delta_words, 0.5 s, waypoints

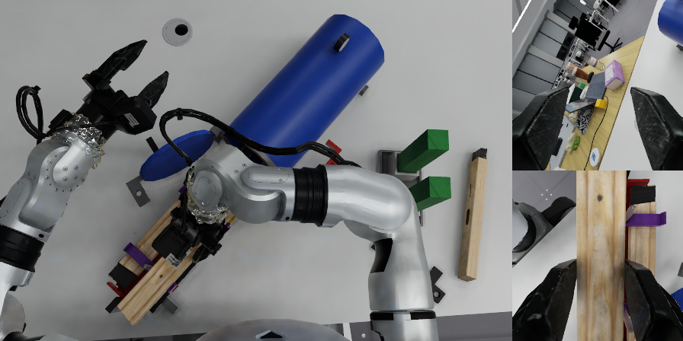R -99 667 43, -36 84 -41, -75 0 66, 35. L -135 555 271, 56 15 81, 38 82 -42, 49. Camera 839, 0 97 23, 100 0 0

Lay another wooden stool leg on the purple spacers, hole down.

R down 22 away 4 cw 1 tipright 1 close 14 L right 1 down 4 near 2 cw 1 open 1
